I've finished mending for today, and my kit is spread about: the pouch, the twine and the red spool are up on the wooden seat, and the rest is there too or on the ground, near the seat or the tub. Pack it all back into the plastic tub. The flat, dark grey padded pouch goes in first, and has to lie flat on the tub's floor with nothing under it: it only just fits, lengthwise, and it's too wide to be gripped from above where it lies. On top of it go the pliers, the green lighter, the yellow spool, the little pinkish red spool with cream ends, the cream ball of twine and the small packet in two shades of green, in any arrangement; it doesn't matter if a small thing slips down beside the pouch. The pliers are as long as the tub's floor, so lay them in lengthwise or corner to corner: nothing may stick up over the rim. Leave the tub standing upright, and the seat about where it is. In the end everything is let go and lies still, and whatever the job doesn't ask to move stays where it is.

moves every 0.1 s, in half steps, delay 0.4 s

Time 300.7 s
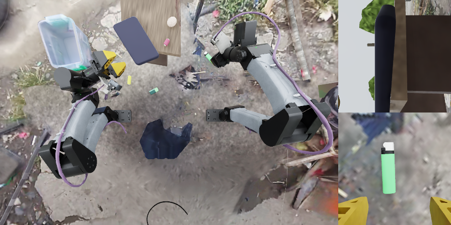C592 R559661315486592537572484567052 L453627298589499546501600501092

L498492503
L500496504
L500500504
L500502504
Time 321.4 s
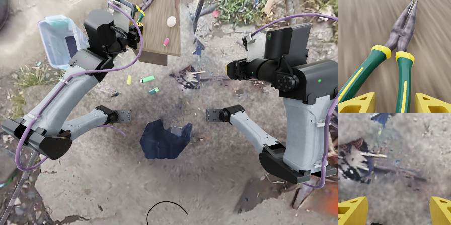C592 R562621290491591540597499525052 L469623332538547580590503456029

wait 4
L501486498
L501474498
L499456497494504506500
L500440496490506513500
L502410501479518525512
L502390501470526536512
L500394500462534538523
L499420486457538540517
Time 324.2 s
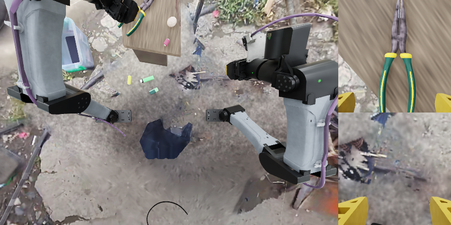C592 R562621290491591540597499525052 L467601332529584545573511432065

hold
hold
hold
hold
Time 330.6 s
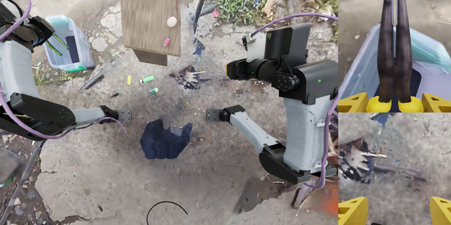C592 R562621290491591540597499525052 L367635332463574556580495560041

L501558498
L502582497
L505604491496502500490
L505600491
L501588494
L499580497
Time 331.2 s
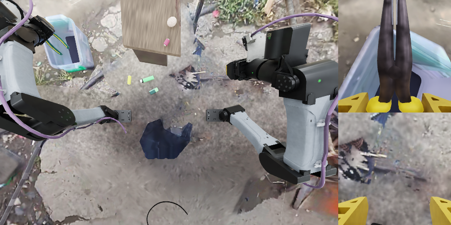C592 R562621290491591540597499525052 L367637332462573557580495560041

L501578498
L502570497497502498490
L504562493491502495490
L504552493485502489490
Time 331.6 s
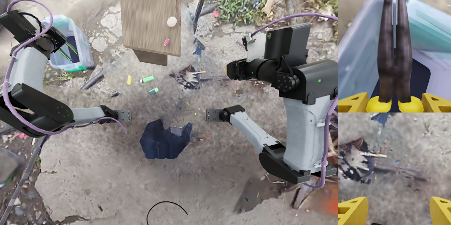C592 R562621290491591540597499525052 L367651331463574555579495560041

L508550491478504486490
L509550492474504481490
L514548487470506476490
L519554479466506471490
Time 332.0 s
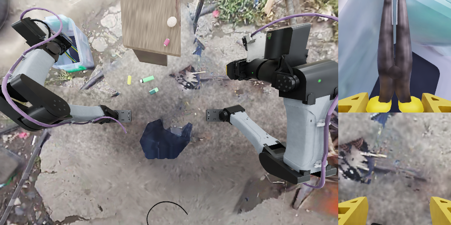C592 R562621290491591540597499525052 L367660332463576554579495561041

L525562473460506469490
L528566467460506466490
L532568463460508466490
L533558461467508472490
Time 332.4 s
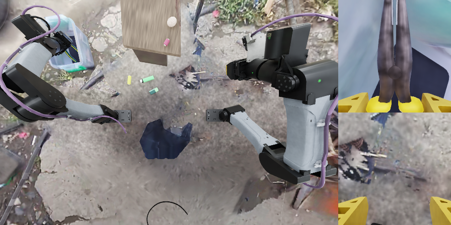C592 R562621290491591540597499525052 L364665334466581548579496562041

L533548461475508479490
L532534463480506482514
L532526468484506484513
L531526469486506485512
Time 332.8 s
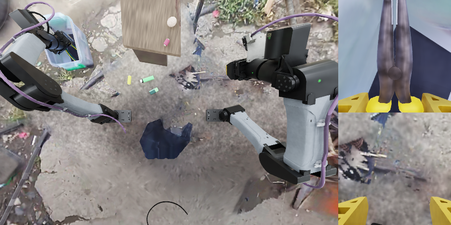C592 R562621290491591540597499525052 L363670335473588539578496562041

L532528468484506484500
L533530466483506486500
L530530467483506486500
L527512469485506489500
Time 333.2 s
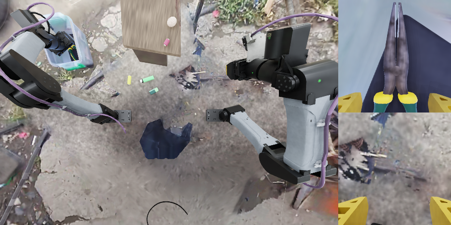C592 R562621290491591540597499525052 L364672334476591535578496562053

L521494475487504490500
L513478482491502495500
L508464491
L502450497
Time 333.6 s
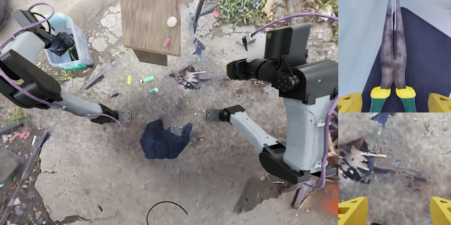C592 R562621290491591540597499525052 L366673333480592533579495561053

L502440497
L503424499
L503412499
L503392499503502502500
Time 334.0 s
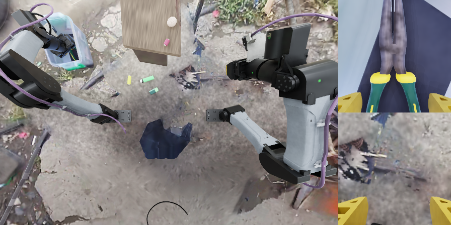C592 R562621290491591540597499525052 L367673330483594529580496560053

L505378496503504502500
L530360487503518499500
L557350477501532498500
L608372462500542496500
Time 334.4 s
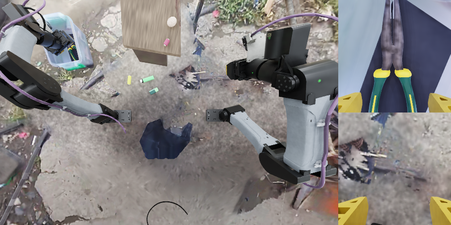C592 R562621290491591540597499525052 L367666331484595528580496560053

L649400451500548496500
L683426447498552495500
L692446445497550494500
L682456442497546494500
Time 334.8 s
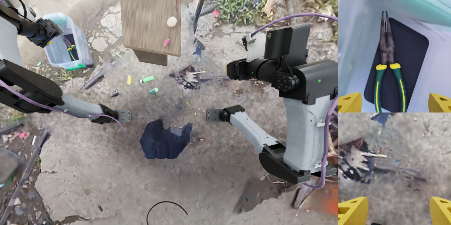C592 R562621290491591540597499525052 L368647332485593532584494554053

L673460441498544495500
L669460441503540495500
L666456442505538496500
L663456443506536497500
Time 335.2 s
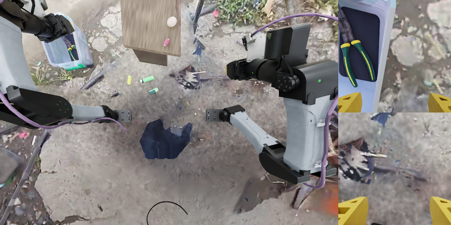C592 R562621290491591540597499525052 L395633328496593537595493529053

L659456445506534497500
L653452448510532499500
L648444453513530501500
L643432459520526502500
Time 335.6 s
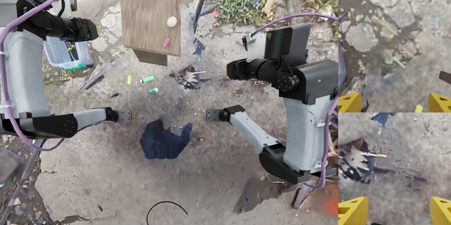C592 R562621290491591540597499525052 L421627323506592540599491505053

L641430462521526500500
L632440469520522502495
L628454476518520505495
L609464481515516506500
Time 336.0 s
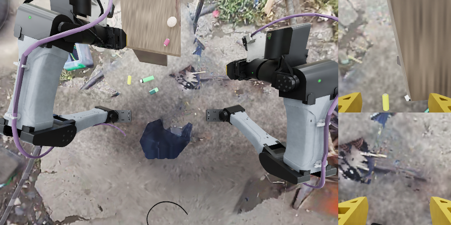C592 R562621290491591540597499525052 L454620315521590539596489475053

L594466484516512504500
L563470490516506504500
L548472492514504503500
L522482498510498503500
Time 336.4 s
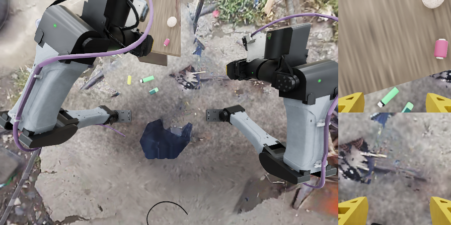C592 R562621290491591540597499525052 L480611308530586542588491454049

L505488503507494504500
L495492504505492503500
L495492504505494503500
L496492503506494501500
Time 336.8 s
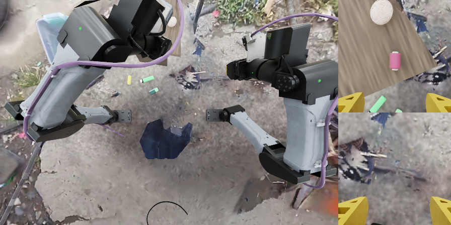C592 R562621290491591540597499525052 L492608306534584543584494446049

L496492503506494501500
L497494501504496500500
L499494502
L499494502
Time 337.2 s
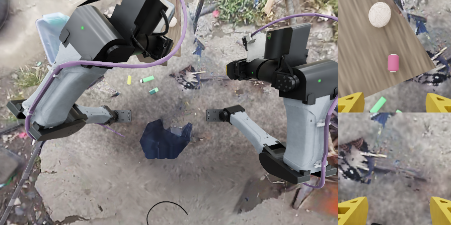C592 R562621290491591540597499525052 L493607306533583544584495446049

L500494500
L500496500
L501496498
L501496498
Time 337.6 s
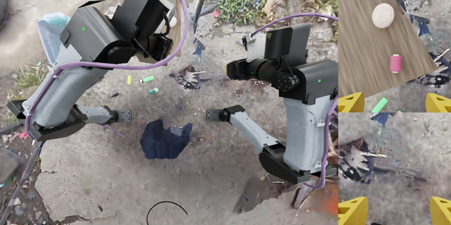C592 R562621290491591540597499525052 L492607306531583546585497448049

L501496498
L500496500
L500496500
L500496500
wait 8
L511518513497502505500
L520542525492502509500
L530568537488504516500
L537598544483506522500
L531602538480506523500
L520588530482504520500
L511562518488504514500
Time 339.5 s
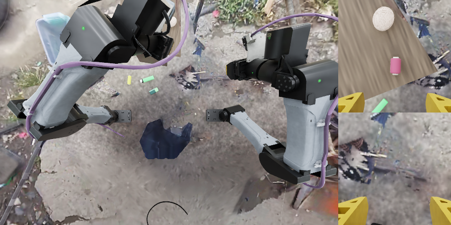C592 R562621290491591540597499525052 L494607307531583546585498448049

L506546510490502510500
L502540508491502508500
L502544508491502508500
L502542508492502509500
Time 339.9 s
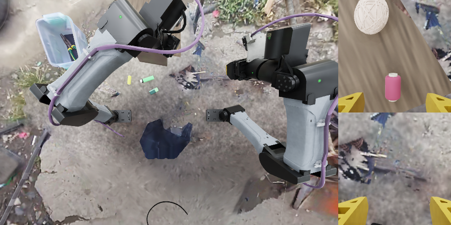C592 R562621290491591540597499525052 L497620312523589539584502446049

L502542508493502508500
L502542508493502508500
L502542508492502507500
L502544505491500508500
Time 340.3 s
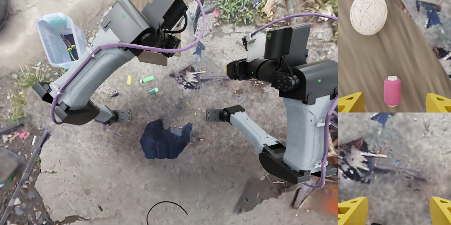C592 R562621290491591540597499525052 L498621312522590538584503446049

L502544505491500508500
L502540505492500509460
L501528503494500506460
L500512500496500503472
L498506499499500502486
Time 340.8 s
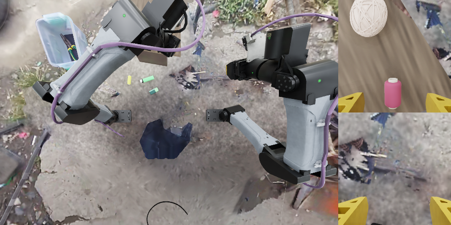C592 R562621290491591540597499525052 L498622312522590538584503446049

L498506499499500502486
L498506499499500502486
L498490499
L497476496
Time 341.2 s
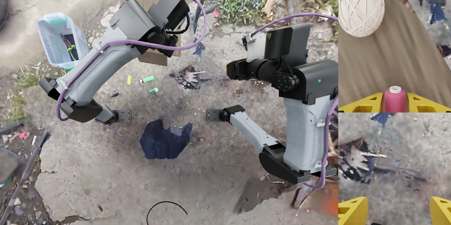C592 R562621290491591540597499525052 L498625313519591536584504445015

L480448498498496499490
L459424495496492500490
L404436499492480498490
L360464499486472497490
L327496497480464498490
L321494491484464496490
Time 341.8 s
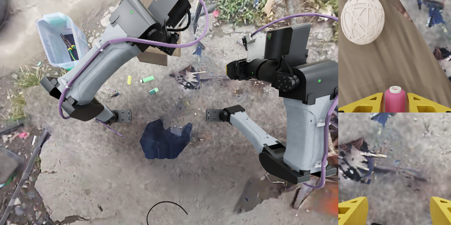C592 R562621290491591540597499525052 L498622314520591537584503446015

L331490490489466491490
L342494491492468491490
L346504496493468492490
L353510500493470492490
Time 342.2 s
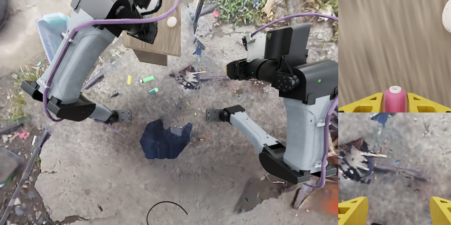C592 R562621290491591540597499525052 L481619319516592535591500459015

L358518503497472494490
L363520508500472496490
L364524509501472498490
L365522511504472500490
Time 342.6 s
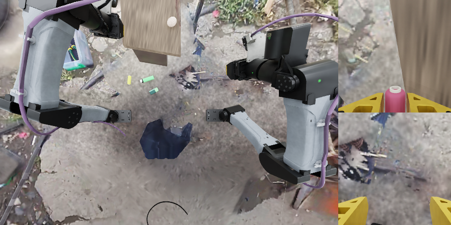C592 R562621290491591540597499525052 L448623322509595530599495485015

L363526515503470502490
L361534518503470504490
L361542523500470504490
L358552524499470506490
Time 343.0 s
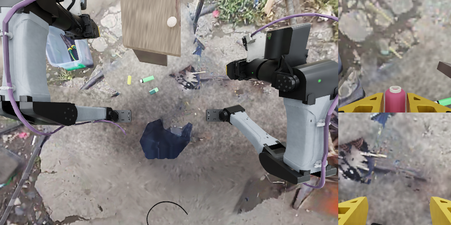C592 R562621290491591540597499525052 L422630324504596527600494507015

L364550522498470508490
L365542523501470510490
L382530523503472511490
L390514525504476514490
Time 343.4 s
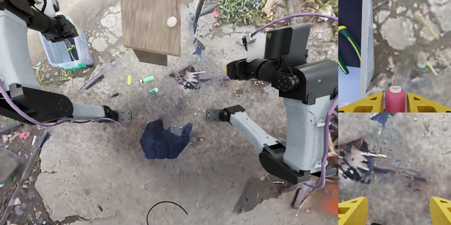C592 R562621290491591540597499525052 L397636326497596527596495528015

L410498525506480515490
L427492523507484513490
L454488516506490510490
L474484510504494509490
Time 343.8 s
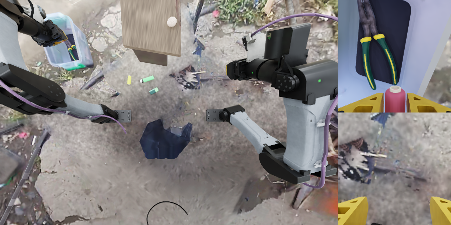C592 R562621290491591540597499525052 L377647327493597522590497544015

L485480510503496506490
L488480509503496506490
L489480508503496506490
L491480508503496506490
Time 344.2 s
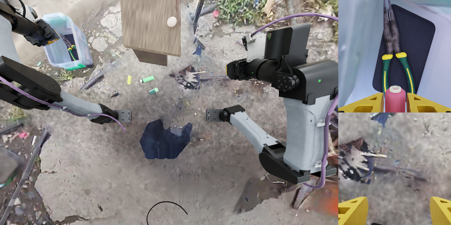C592 R562621290491591540597499525052 L367650330488597523587499550015

L493484505502498505490
L496490503
hold
hold
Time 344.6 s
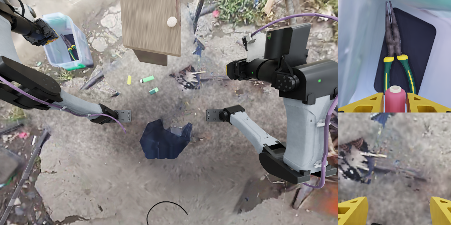C592 R562621290491591540597499525052 L366649330487596523587500550015

hold
hold
hold
L501524498
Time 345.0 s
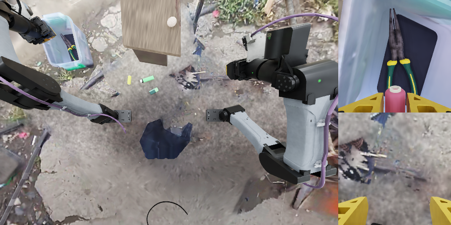C592 R562621290491591540597499525052 L365647331484596524586501551015

L501550498
L503580499
L503606499
L498602503
L495592509
L494572510505500503490
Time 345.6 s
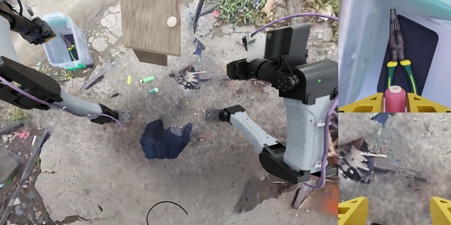C592 R562621290491591540597499525052 L365650331484596524586502551015

L495560509505500503490
L496554507
L499554502
L501548498
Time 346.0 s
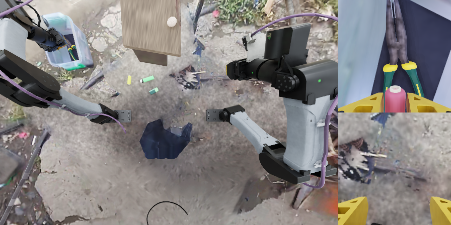C592 R562621290491591540597499525052 L366663329486597521586502551015

L502540497
L502528497502502501514
L502522497500502500513
L504520493500502500511
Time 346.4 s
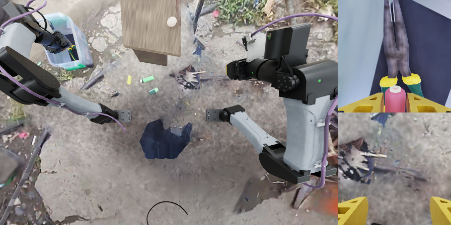C592 R562621290491591540597499525052 L365671331485596523586501551015

L506518494
L507518492
L507518492
L505482491
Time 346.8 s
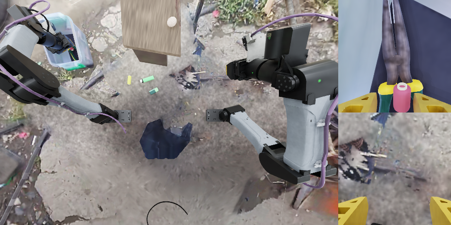C592 R562621290491591540597499525052 L364673331484596524586501551027

L504442497
L502404501
L501368503
L504342497501510498500
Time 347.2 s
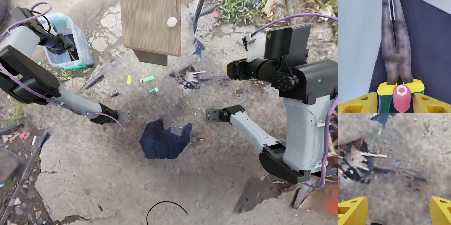C592 R562621290491591540597499525052 L365674331484596524586501551027

L511328488500518496500
L566340477500536491500
L617360467498552487500
L666392458498560483507
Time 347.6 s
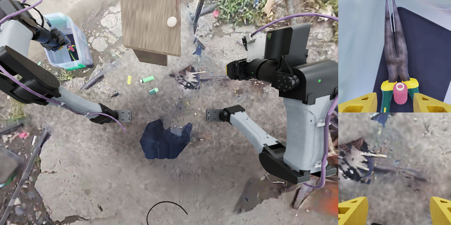C592 R562621290491591540597499525052 L363665333484596524586502551027

L691408467503564483507
L698418471507564483507
L693430462506562485500
L687438461506560485506
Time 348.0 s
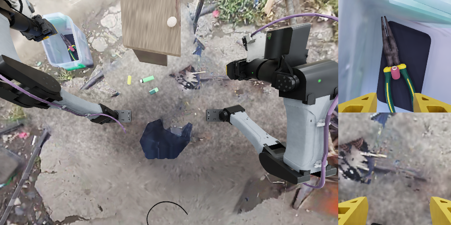C592 R562621290491591540597499525052 L369646334487595528592501539028

L683440461508558486505
L680438461511556485506
L678438460514554487500
L677436459516554488506
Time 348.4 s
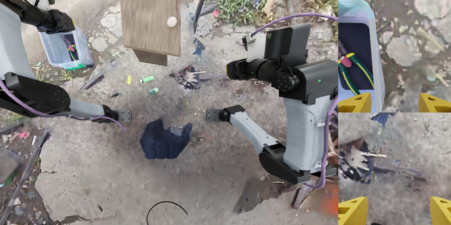C592 R562621290491591540597499525052 L398634334501594534600497507037

L674436460518552489500
L668434466520550488506
L664426473525548489500
L664412482532546488506
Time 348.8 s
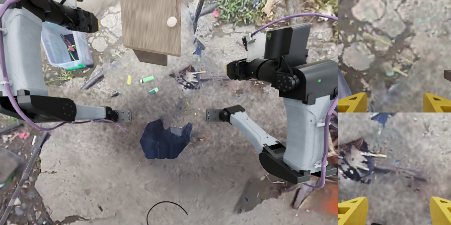C592 R562621290491591540597499525052 L426627332515592537597494477045

L666402490537546487500
L660410496537542487506
L652422503535538490500
L630438506532532493500
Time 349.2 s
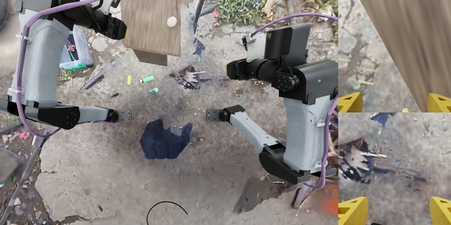C592 R562621290491591540597499525052 L454623326527590535586495449052

L612442508531528494500
L585446509528520495500
L568446510526516494500
L541454509520510493500
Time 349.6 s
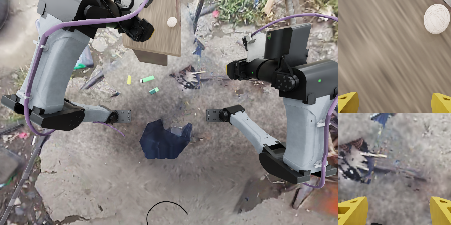C592 R562621290491591540597499525052 L481613323540583539570500429059

L522460510515506494500
L511466509513504493500
L510466506512504495500
L509470505510504494500
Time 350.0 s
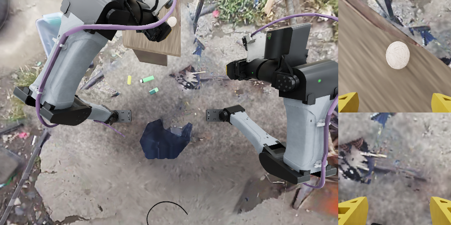C592 R562621290491591540597499525052 L494610323545579541562506422059

L509470505510504494500
L510472503510504494500
L508478502507502495500
L505486498
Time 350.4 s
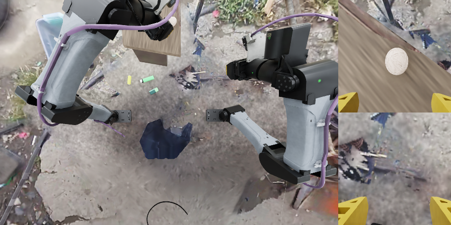C592 R562621290491591540597499525052 L495609324545578542561507421059

L501490498
L499492497
L498494499
L497494498
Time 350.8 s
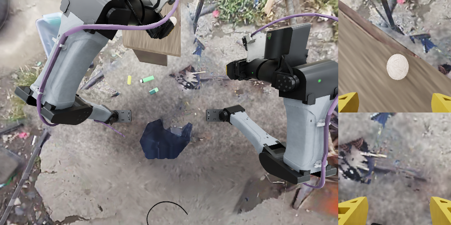C592 R562621290491591540597499525052 L496606325547576544560509421059

L498494499
L498494499
L499494497
L497496498
L497496496
L497498496
L499498497
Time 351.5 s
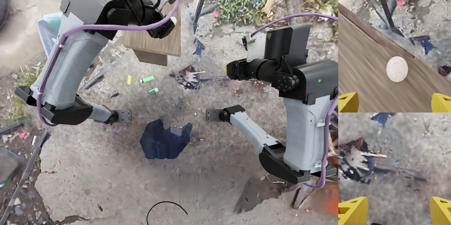C592 R562621290491591540597499525052 L497606325548576545560509421059

L498498499
L497498498
L497498498
L498498499
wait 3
L514524512495500504500
L527544525492498507500
